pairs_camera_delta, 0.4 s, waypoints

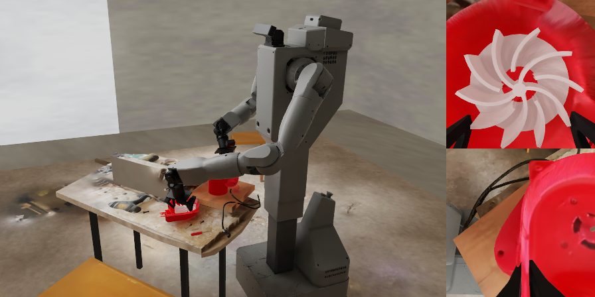R 32 87 2057, 23 92 -33, -94 11 -34, 7. L -192 280 1886, 11 80 60, 92 15 -37, 88. Camera 949, 0 -94 -34

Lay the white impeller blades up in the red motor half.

R: position x=+0 y=+0 z=+0 rotation rx=+0.0 ry=+0.0 rz=+0.1 grip=-7 | L: position x=+0 y=-18 z=-7 rotation rx=+0.2 ry=+0.3 rz=-0.2 grip=-8
